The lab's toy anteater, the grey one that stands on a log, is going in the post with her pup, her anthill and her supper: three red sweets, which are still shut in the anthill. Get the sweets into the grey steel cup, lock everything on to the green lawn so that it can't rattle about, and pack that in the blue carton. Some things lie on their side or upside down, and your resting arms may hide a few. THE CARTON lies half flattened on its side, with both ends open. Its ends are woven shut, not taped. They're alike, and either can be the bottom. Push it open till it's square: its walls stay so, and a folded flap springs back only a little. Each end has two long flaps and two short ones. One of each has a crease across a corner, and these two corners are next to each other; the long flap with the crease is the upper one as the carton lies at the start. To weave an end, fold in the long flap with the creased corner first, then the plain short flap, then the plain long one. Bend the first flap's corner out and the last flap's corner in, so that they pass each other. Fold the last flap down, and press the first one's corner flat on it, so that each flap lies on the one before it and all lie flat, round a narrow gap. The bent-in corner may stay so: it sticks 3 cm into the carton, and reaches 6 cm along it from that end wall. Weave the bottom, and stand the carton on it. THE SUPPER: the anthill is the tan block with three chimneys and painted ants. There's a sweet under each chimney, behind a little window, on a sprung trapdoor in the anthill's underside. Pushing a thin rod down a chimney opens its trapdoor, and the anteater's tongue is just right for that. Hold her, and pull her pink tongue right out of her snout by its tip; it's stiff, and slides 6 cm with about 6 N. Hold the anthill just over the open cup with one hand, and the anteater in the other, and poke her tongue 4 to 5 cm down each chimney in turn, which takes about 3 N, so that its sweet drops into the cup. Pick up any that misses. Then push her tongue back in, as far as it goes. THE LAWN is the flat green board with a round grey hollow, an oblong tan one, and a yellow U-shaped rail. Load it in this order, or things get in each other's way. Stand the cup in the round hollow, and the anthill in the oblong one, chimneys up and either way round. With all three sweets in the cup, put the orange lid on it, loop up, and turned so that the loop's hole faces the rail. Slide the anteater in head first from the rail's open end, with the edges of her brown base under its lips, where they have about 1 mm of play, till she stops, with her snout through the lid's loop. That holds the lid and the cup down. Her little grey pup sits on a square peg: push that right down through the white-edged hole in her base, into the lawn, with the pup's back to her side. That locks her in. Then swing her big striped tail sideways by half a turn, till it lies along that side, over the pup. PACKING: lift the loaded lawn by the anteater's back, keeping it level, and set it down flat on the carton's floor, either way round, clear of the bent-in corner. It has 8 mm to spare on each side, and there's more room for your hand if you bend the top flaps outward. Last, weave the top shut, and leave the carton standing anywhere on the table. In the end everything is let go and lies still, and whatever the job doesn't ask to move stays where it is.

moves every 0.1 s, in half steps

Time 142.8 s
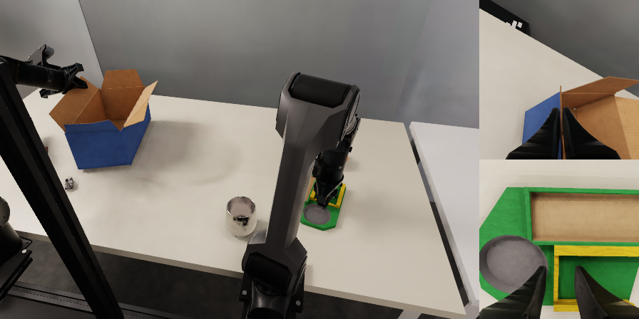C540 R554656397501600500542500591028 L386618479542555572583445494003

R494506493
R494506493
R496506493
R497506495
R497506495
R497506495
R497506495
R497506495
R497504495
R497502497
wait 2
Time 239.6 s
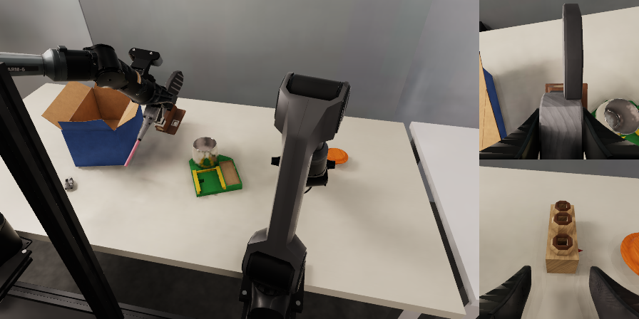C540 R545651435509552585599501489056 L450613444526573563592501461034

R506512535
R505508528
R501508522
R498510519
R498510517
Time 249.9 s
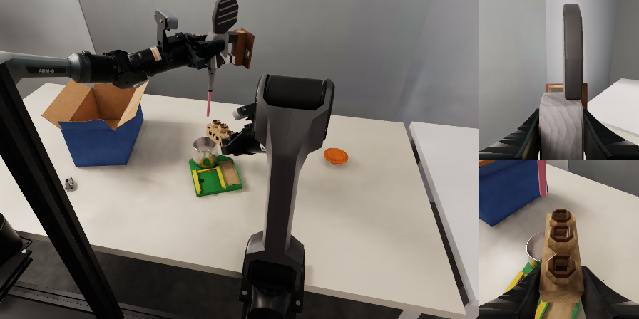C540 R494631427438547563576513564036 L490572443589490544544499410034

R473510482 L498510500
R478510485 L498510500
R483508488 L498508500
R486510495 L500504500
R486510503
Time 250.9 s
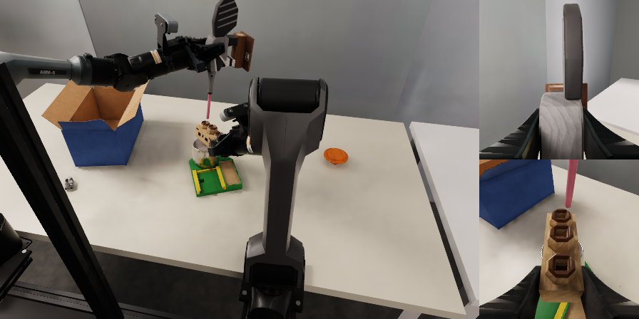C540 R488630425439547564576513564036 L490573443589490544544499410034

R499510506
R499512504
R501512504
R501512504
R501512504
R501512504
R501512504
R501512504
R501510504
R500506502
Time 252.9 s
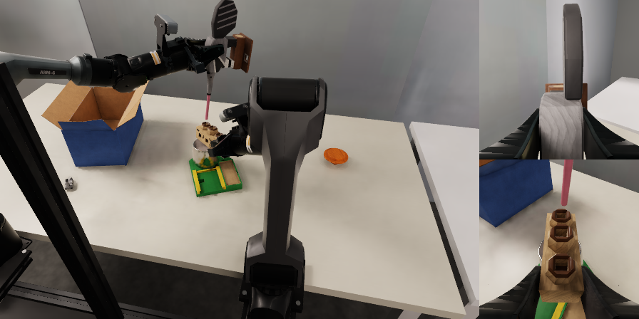C540 R488631426440548564577512563036 L489575444589491544544499410034

L493510496
L493518496
L493518498
L494520499
L494524499
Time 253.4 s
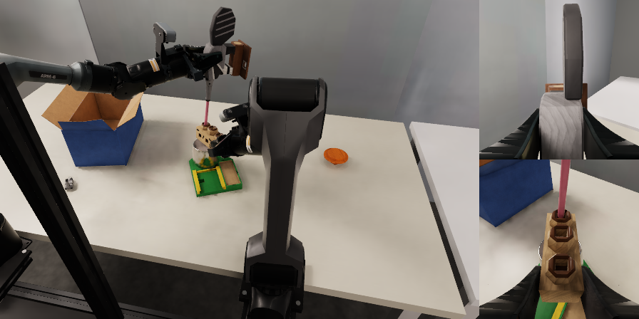C540 R488631426440549563577512563036 L488579443590490543544499410034

L494538499
L492550500
R500496500 L492560500
R498488500 L492572500
R496478501 L493582504
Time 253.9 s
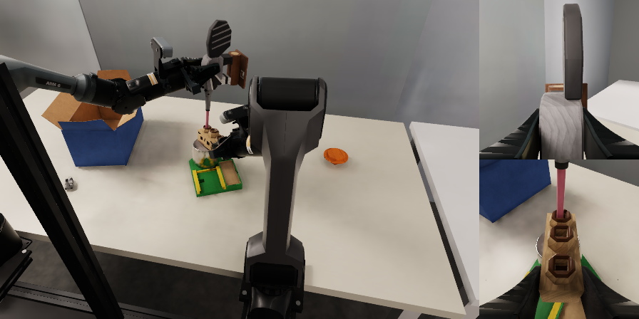C540 R488633426441551563577513562036 L487586441589486543543499410034

R497468503505498505490 L495584503498498509490
R497466503507498504490 L495564505498498509490
R499466502507498502490 L495540505499498506490
R497464505509498504490 L498536507498498509490
R498464507509498504490 L499536506498498509490
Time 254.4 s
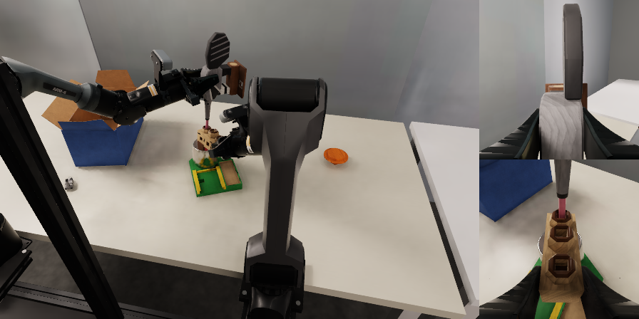C540 R488633425441552561577514562036 L486591441589485542543499410034

R498466507509498504490 L500538508496498509490
R498466507509500504490 L499538506496498509490
R497474505509500504490 L502508510494498510490
R495480505509498504490 L507478511495498512490
R495484505509498504490 L507462511495498512490
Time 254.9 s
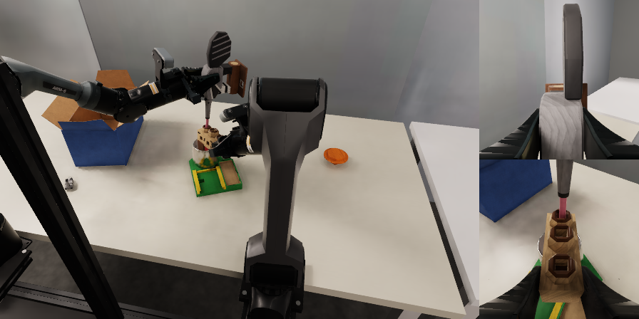C540 R488632426441552562577513563036 L487590442590488543543499410034

R495488503509500504490 L506438509498498507490
R497494503507500504490 L506418507
R496500499 L508408506
R495502495 L505434503
R495500495 L503436503
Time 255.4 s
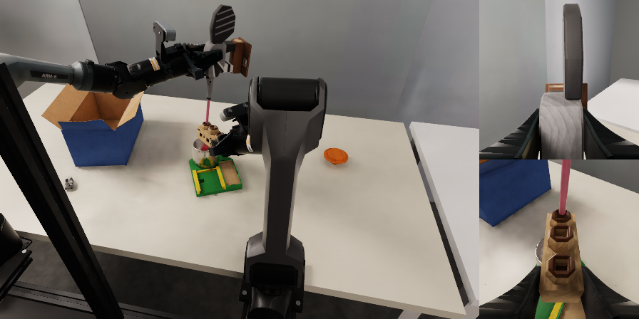C540 R488631427441549564577511563036 L489577444589489543544499410034

R497500495 L505436503
R496502493 L503434503
R494502493 L500450500
R496502493 L498470499
R487500505 L496484499
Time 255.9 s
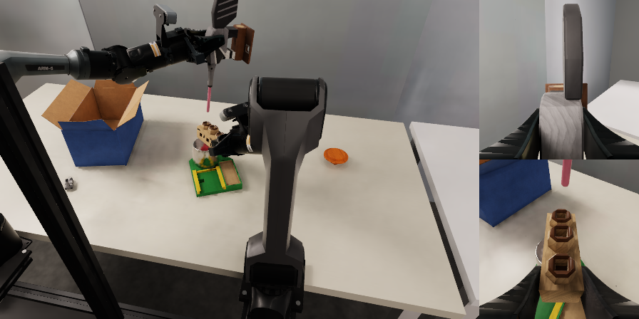C540 R488631427440549564577512563036 L490569444590489543543499410034

R479500515 L496488501
R479498517 L496486501
R484498520 L496492499
R488500519 L494494499
R490500519 L494498499
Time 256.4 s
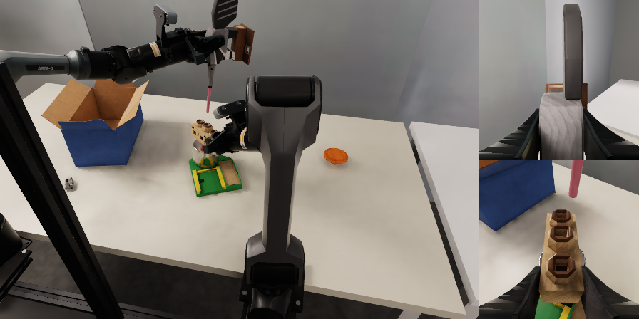C540 R484632430439548563575512565036 L490570444590490543544499410034

R492500518 L494500499
R495500514 L496496499
R498500509 L495498497
R499500506 L495502497
R501500504 L495504497
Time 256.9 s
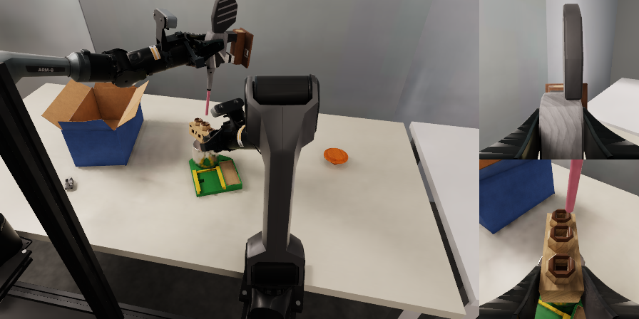C540 R482632432439548563576512564036 L489572444589491544544499410034

L495500497
L497494497
L497492497
L498492499
L498492499
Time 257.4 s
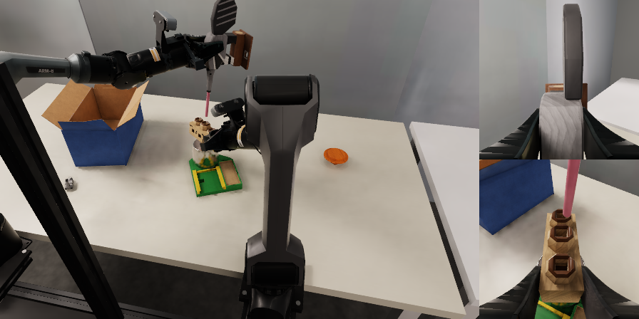C540 R483632432439548563576512564036 L489572444589491544544499410034

L498492499
L498492499
L497490497
L497492497
L498492499
L498492499
L498492499
L498492499
L495502497
L495514495
L493522496
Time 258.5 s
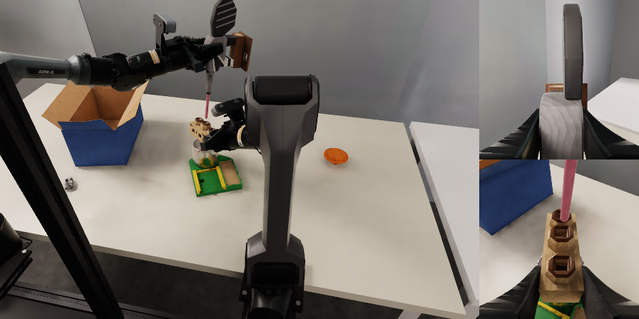C540 R483632432439548563576512563036 L489574444589490544544499410034

L493526496
L493526496
L493526498
L493542498
L493558498
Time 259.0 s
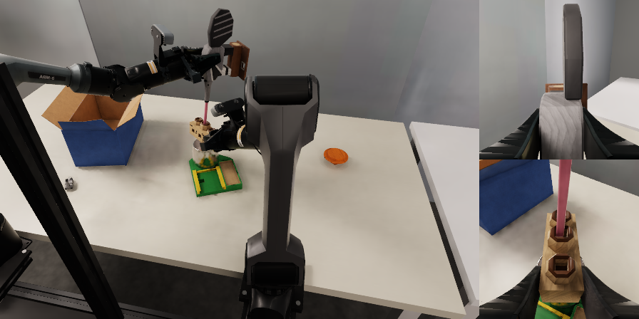C540 R483632432439548563576512564036 L487580442589489543543500410034

R502496500 L494572499
R502492500 L494580501
R500482500 L494582501
R498472500 L495588503496498509490
R499466502 L497574505494498510490
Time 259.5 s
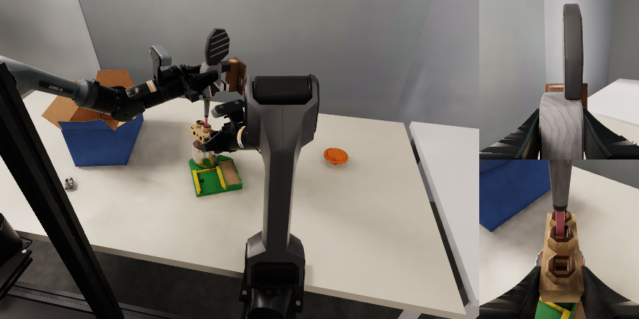C540 R483633431440551562577514562036 L486590441589486543543499410034

R501464504506498501490 L498554507496498509490
R501466506506498501490 L499538506498500507490
R499466506509498502490 L499538506496500509490
R499468506509498502490 L499540506496498509490
R499470504509498502490 L501540506494498510490
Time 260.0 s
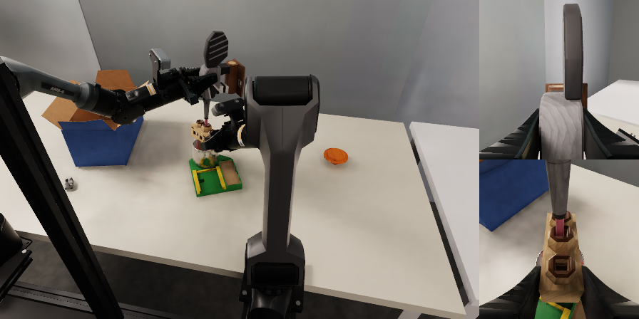C540 R483633432441552561577515562036 L485590441589485542543499410034

R497476505509498502490 L506510507495498512490
R497482505509498502490 L508480508495498512490
R497486505509498502490 L511464510495498512490
R497490503509498502490 L510440508498500507490
R498496500506500501490 L510422506
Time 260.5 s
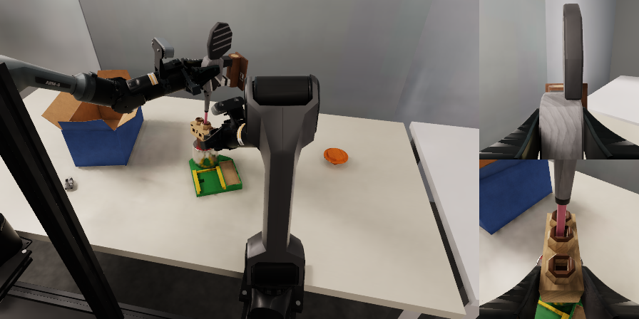C540 R483631432440550563577513563036 L487584442589489543543499410034

R498502499 L509414504
R497504497 L508414506
R497504495 L508422506
R497504495 L505436505
R496502493 L503464503
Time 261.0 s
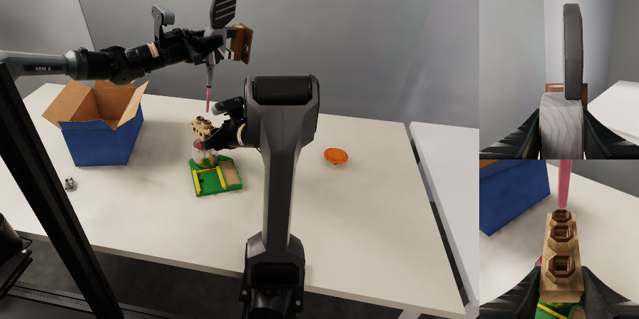C540 R483631433441549564577512562036 L489568443590489543543499410034

R496502493 L501486504
R487502505 L499496504
R479502515 L499498504
R481500517 L499496504
R484498520 L499500502
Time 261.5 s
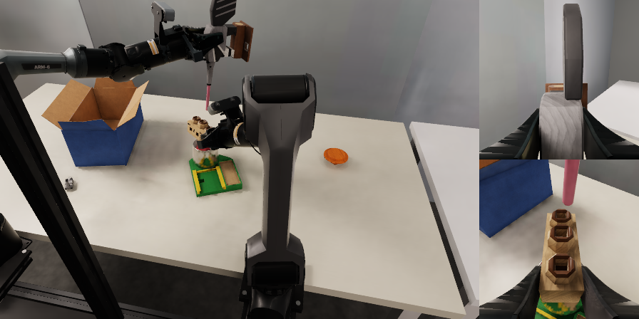C540 R480632435440549563576512563036 L489567443590489543543499410034

R486496520 L499506502
R488496519 L499508502
R488498517 L497510503
R491498513 L497508503
R494498508 L498512500
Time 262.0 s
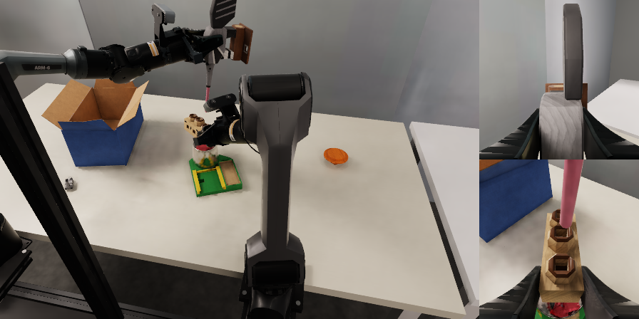C540 R478632438440549563576512563036 L489569444590490543543499410034

R497496505 L498514499
R499496502 L498514499
L498508500
hold
hold
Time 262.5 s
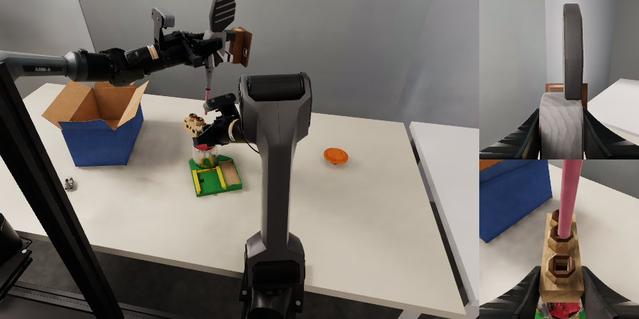C540 R478632438440549563577512563036 L489571443590490543543499410034

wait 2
L498514500
L498524499
L498534499
L498536499
L498538500
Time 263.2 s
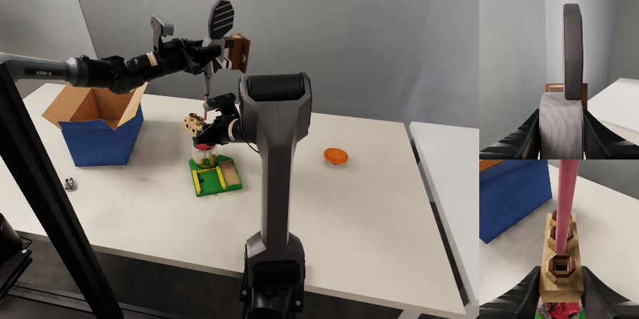C540 R478632438440549563577512563036 L488575443590490543543499410034

L498538500
L498538500
L498540500
L498546500
L496556501
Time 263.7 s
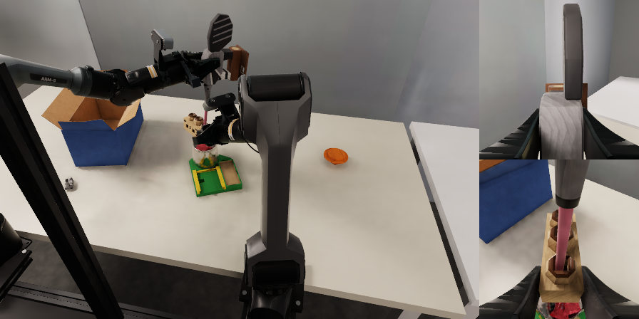C540 R478632438440549563577512563036 L487582442590489543543499410034

R502496501 L496566499
R500490500 L494580499
R498482500 L497592503496498507490
R498474500 L497592503496498509490
R499472502 L499568502496498509490
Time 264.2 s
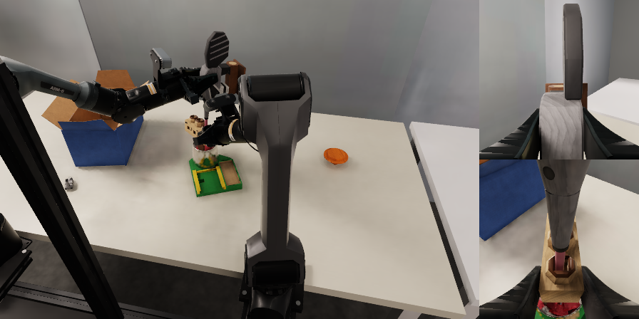C540 R478633438441552562577513562036 L485591441589486543543499410034

R499468504505498503490 L500550502498498507490
R499466504507498504490 L503548503496498509490
R499468504507498504490 L503550505495500512490
R497468505507498504490 L503550505495500514490
R497470503507498504490 L503550505495500514490
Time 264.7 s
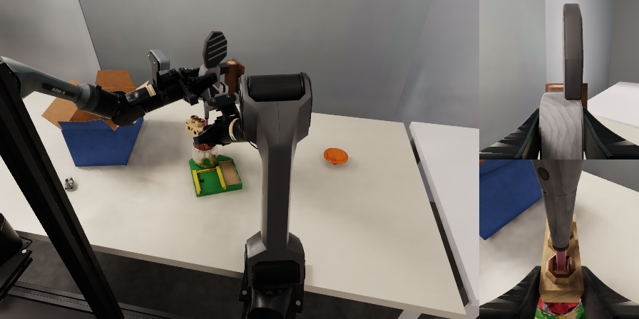C540 R479633438441552562577513562036 L485590441589483543543499410034

R497476503507498504490 L508522506495500514490
R495482503509498504490 L510492508495500514490
R495486503509498504490 L513476509493498514490
R494490501507498504490 L510450508494498510490
R496498499 L510430506498500507490
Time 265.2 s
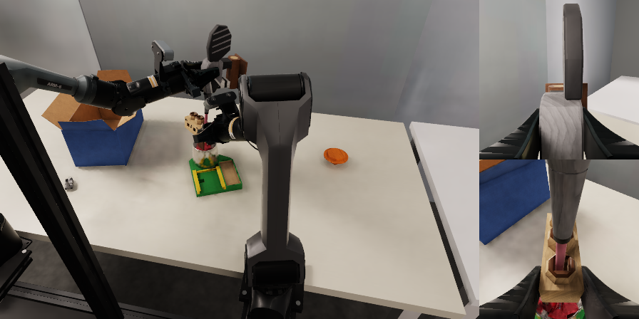C540 R478631439441549564577512562036 L487586443589489544544499410034

R497504497 L509416504
R497506495 L507440502
R497506495 L505448503
R496508493 L505454505
R496508493 L505452505
